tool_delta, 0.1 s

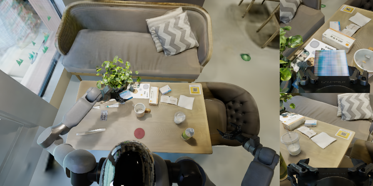R 560 1080 272, -36 58 73, 89 -2 46, 102. L -130 1112 523, 63 71 32, 47 -1 -88, 79. Camera 1296, -2 90 44, 100 2 0

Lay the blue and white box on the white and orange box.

L525511523500500501495
